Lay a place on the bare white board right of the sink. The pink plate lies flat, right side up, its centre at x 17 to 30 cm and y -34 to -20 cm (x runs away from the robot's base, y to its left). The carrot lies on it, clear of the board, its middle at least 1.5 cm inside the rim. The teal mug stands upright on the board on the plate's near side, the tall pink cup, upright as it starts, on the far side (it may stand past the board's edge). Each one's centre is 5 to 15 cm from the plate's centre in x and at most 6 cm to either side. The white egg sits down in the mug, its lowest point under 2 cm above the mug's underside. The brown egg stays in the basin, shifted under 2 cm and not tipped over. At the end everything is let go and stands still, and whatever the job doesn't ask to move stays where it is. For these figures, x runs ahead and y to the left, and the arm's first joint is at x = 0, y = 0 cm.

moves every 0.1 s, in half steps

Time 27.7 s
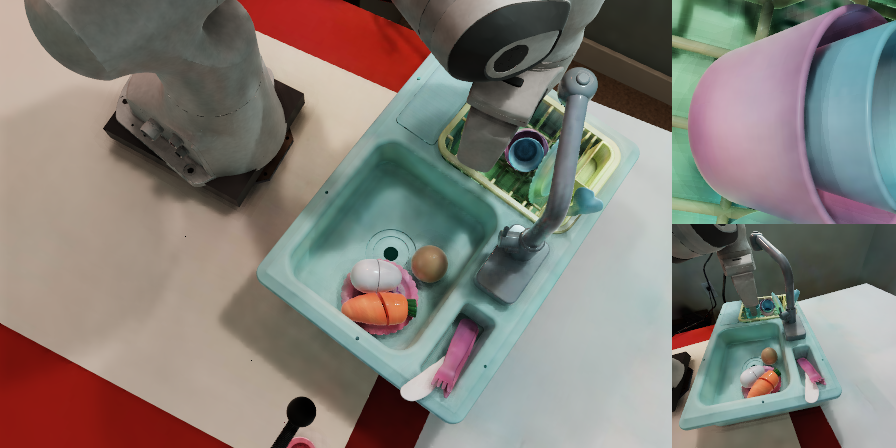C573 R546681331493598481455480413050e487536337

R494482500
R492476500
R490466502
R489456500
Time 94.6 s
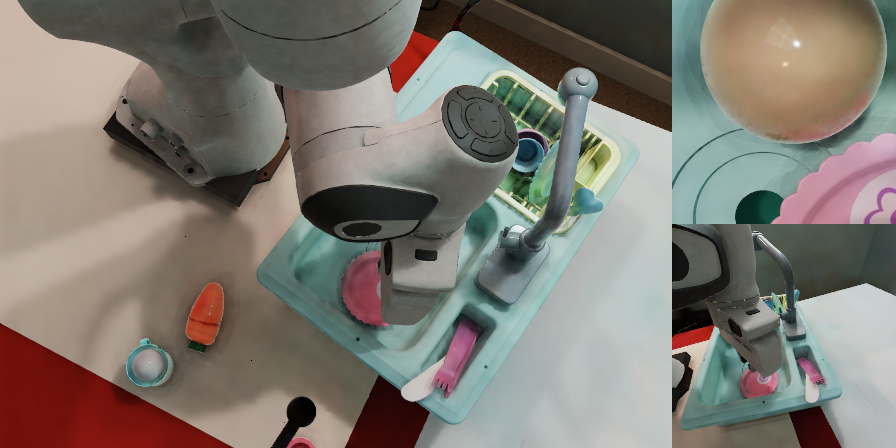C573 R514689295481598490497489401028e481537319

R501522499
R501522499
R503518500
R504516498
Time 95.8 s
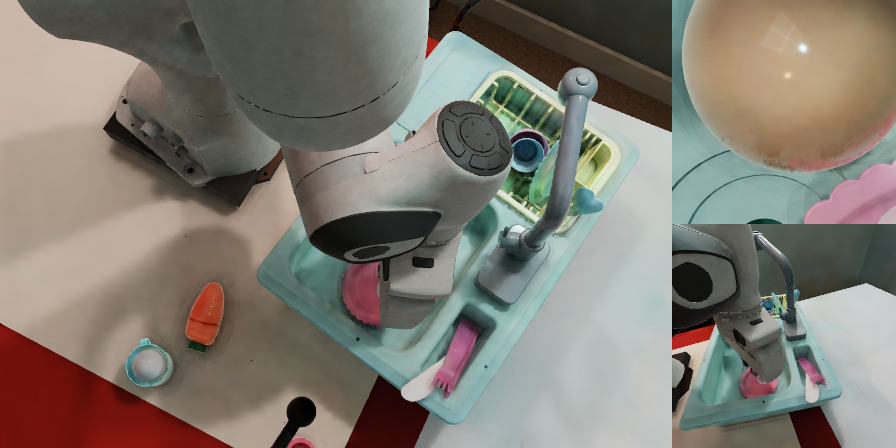C573 R514692295481598491496490401028e482540311

hold
hold
hold
hold
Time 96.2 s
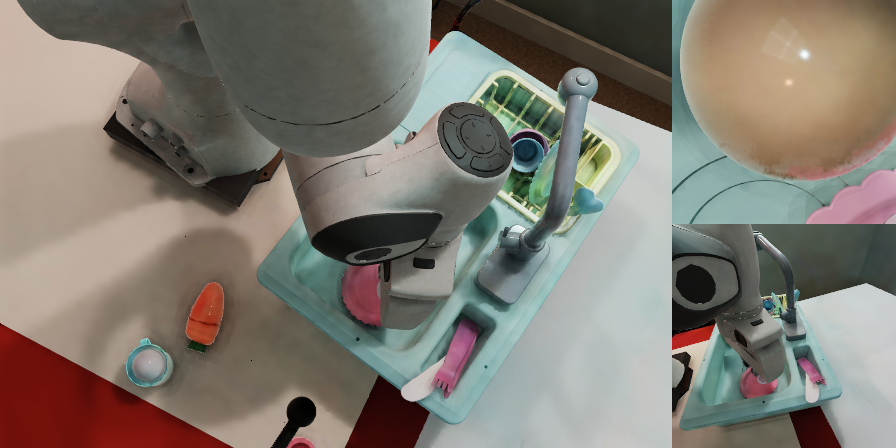C573 R514693295482598491496490401028e482540311

hold
hold
hold
hold
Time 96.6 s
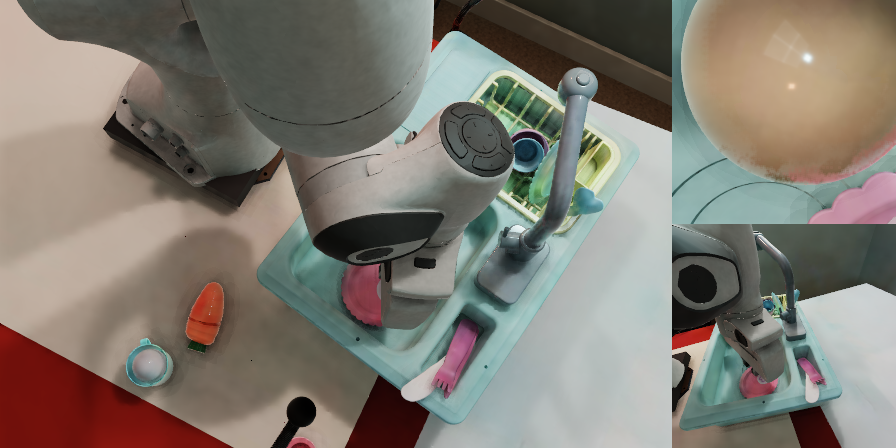C573 R514693295481598491497490401028e482540311

hold
R497502500
hold
hold
hold
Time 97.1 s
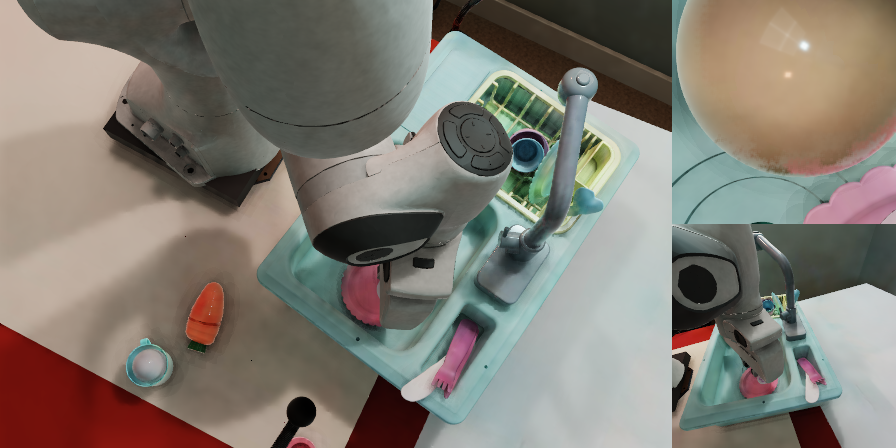C573 R514693295481598491497490401028e482540310

R500510500
R500512500
R500514500
R500514500
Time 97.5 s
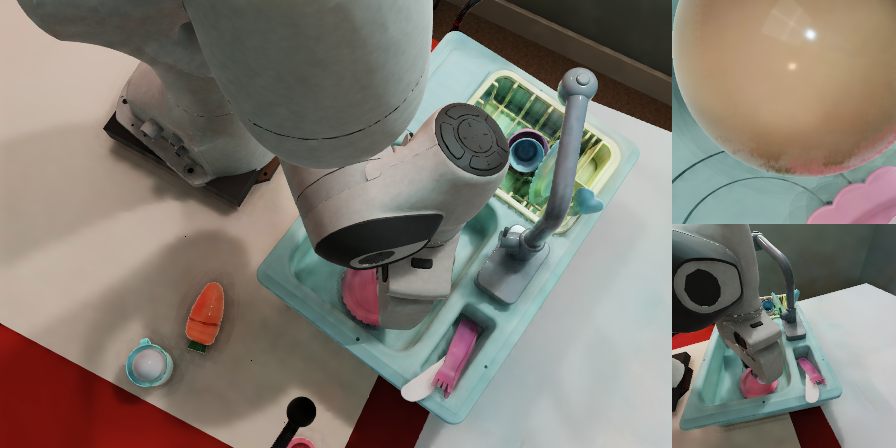C573 R514694295481598490497489401028e483541309

R500500500
R500500500500500500500
R500498500
R499496501
R499494501
R499492501
R497490503
R497488503
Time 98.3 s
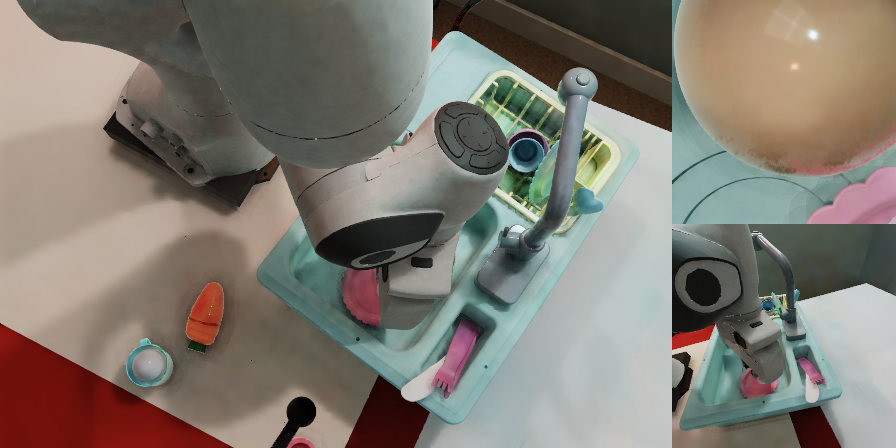C573 R514694295481598490497489401028e483541309

R497488503
R496488504
R494486503
R493488504
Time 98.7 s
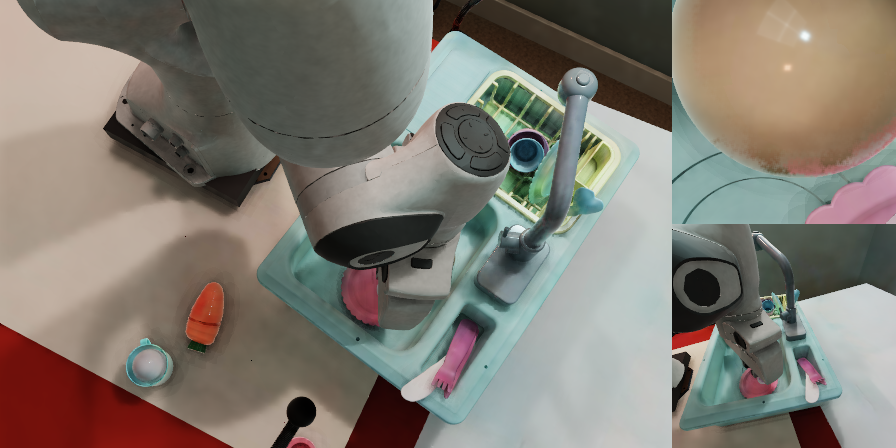C573 R514694295481598490496489401028e483541309

R490488505
R490490505
R492490506
R493490504
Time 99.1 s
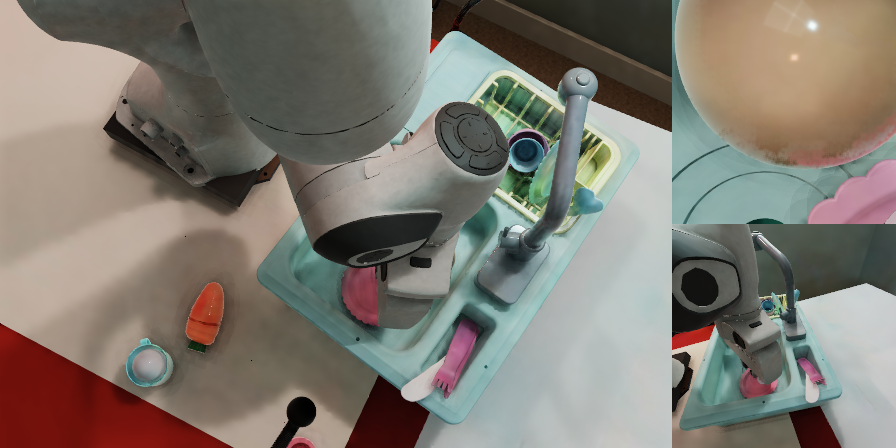C573 R513694295481598490496489401028e482541310

R493490504
R494490503
R494490503
R496492502
R499494501
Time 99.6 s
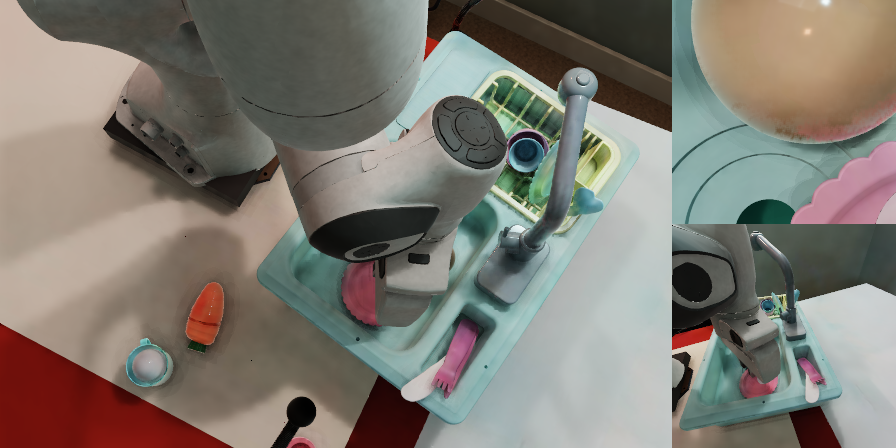C573 R512693296480597489498489401028e482540312

hold
hold
hold
hold
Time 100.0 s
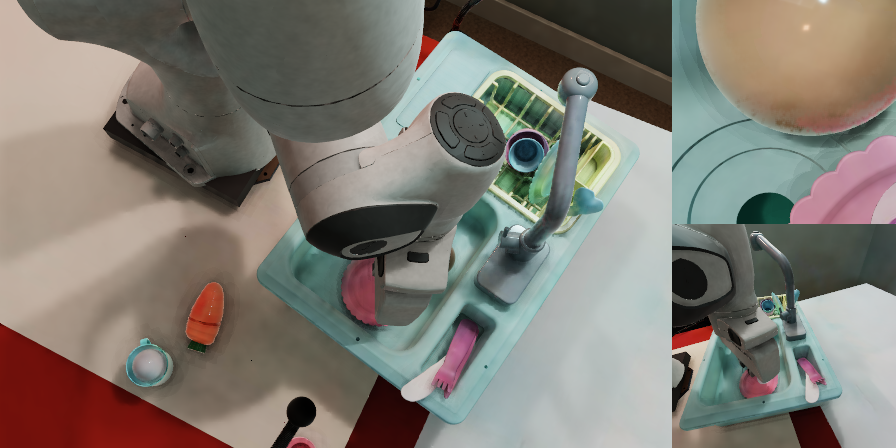C573 R512692296481598489498489401028e482539313

hold
hold
R501504501
R501504501
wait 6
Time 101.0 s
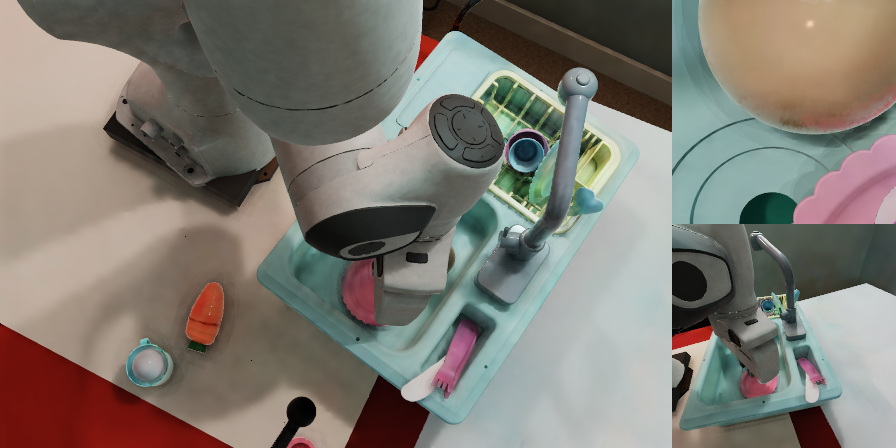C573 R512692296481598490497489401028e482539313

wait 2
R501500496
R501500496
R503502494
R504504493
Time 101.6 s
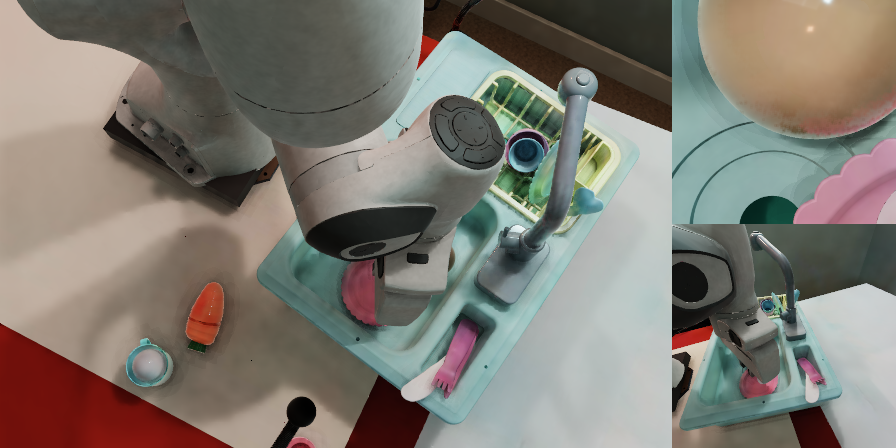C573 R512692296481598490497489401028e482540312

R504506493
R503508494
R501508496
R498508496
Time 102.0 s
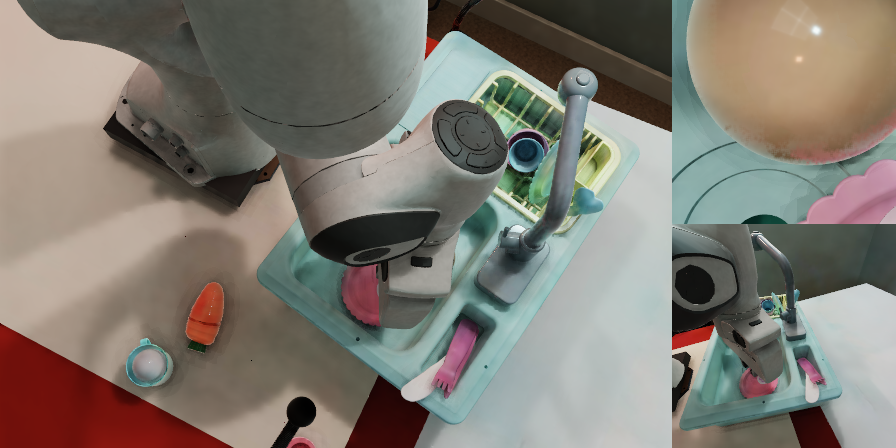C573 R514693295482598490498490401028e482540311

R497506497
R496504499
R496502499
R496502499
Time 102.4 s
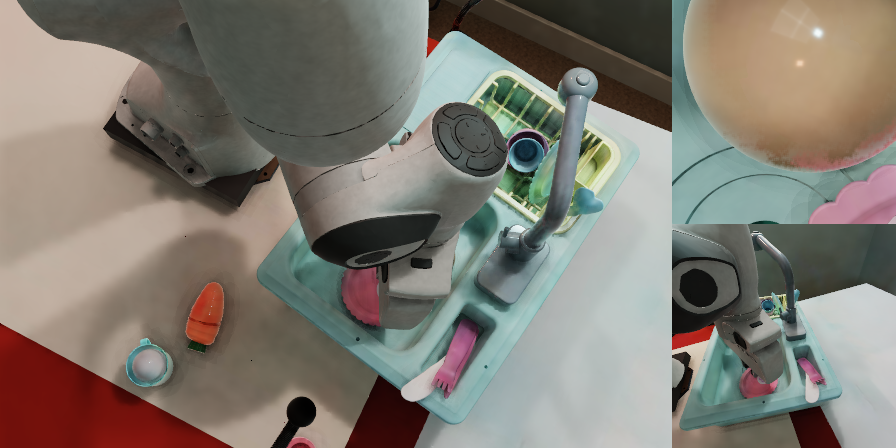C573 R514694295482598491498490401028e482541310

R497502497
hold
hold
hold
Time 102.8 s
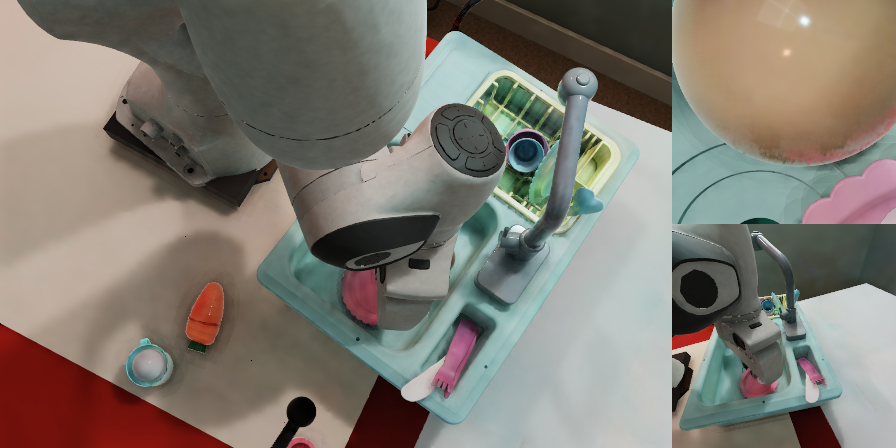C573 R513694295482598490497490401028e482541309

hold
hold
hold
hold
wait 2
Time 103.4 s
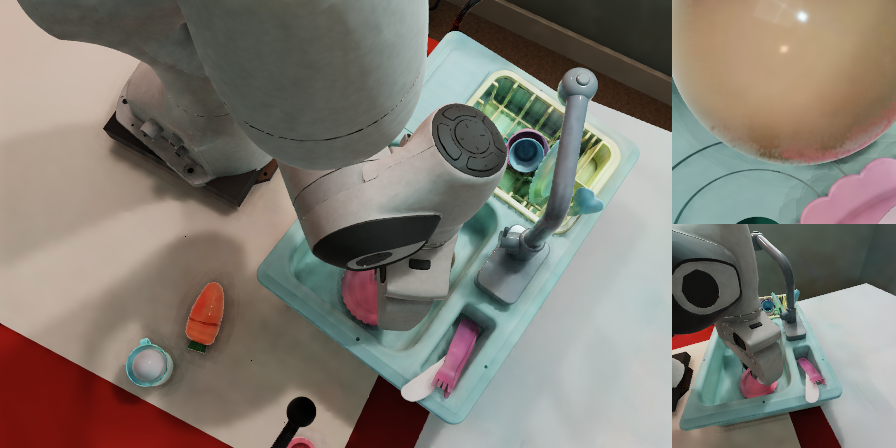C573 R513694295481598490497489401028e482541309

hold
hold
hold
R497504500
R497504500
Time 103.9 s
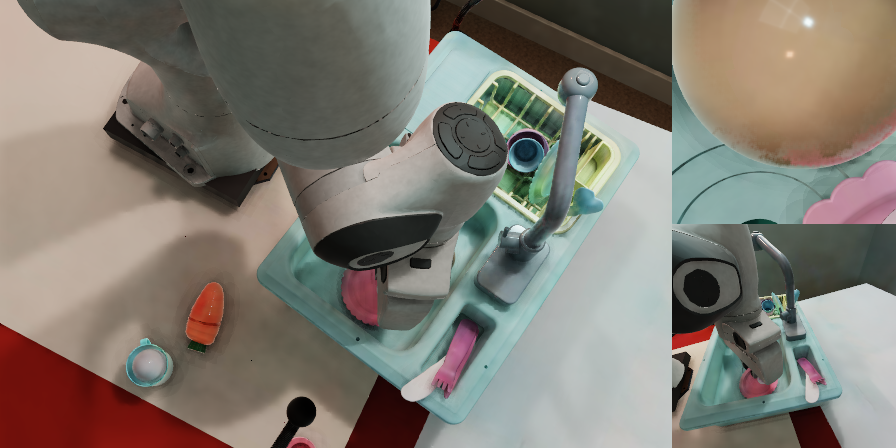C573 R513694295481598490498489401028e482541309

R497506500500500500495
R497502500500500500495
R499502499500502500495
hold
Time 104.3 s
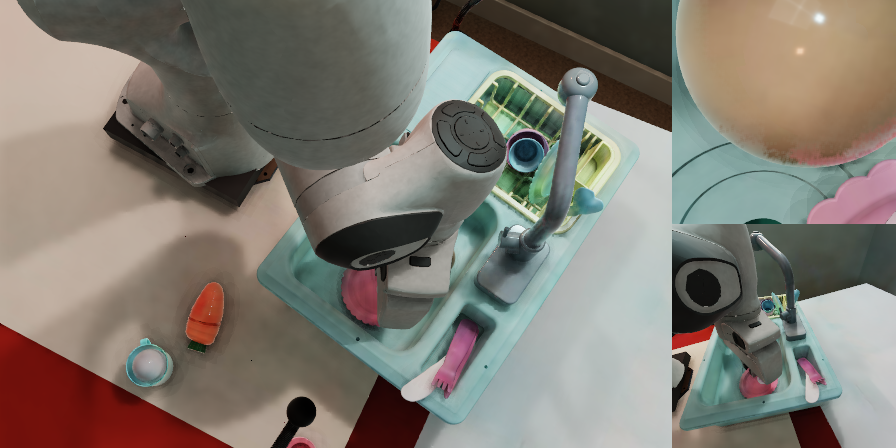C573 R513694295481598489498489401019e483541309

hold
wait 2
R501490499503502500496
R501488499
R501488499
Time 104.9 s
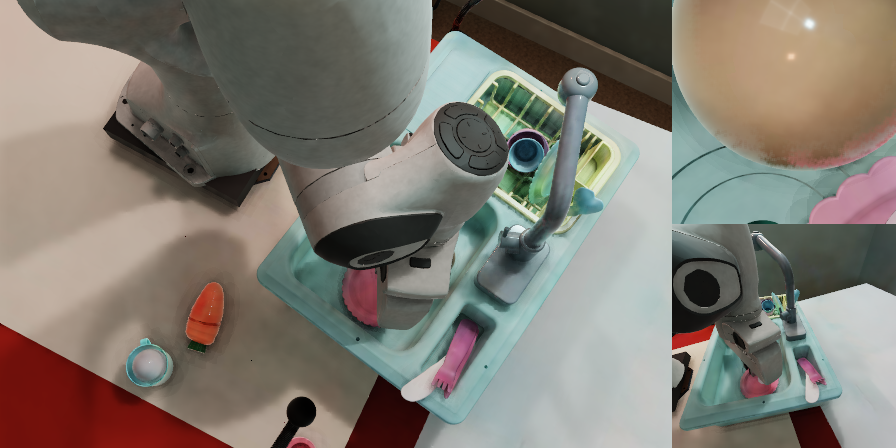C573 R513694295481598490496489401014e483541309

R500488500
R500488500
R500488500
R497490500499496499495
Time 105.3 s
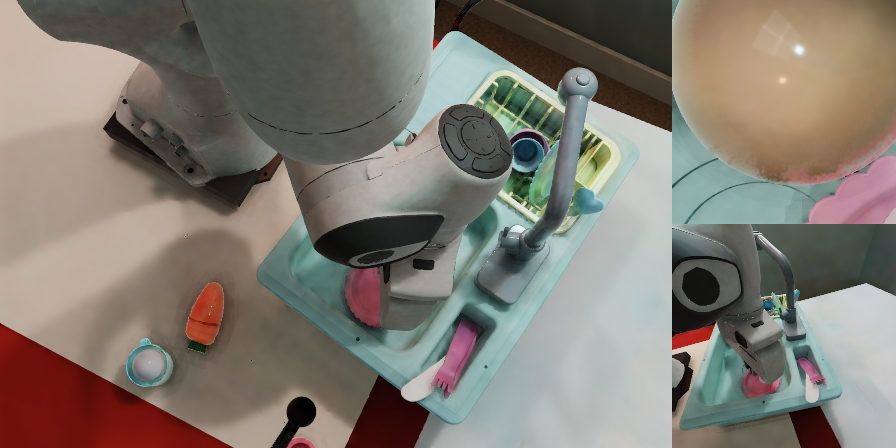C573 R514693295481598491496490401013e483541310

R494494500499496499495
R493496502500498500495
R492498503500498500495
R494500503500500500495
